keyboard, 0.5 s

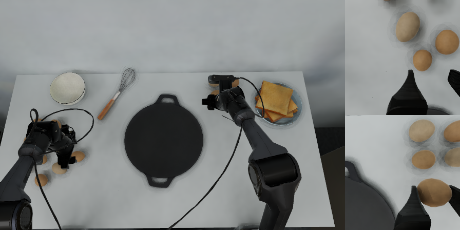R 163 914 403, 0 94 34, 100 0 -2, 50. L -357 906 219, 0 100 -1, -13 1 99, 59. Camera 985, -1 93 36, 100 1 0

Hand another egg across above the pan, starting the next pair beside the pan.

R> x5 L> a1
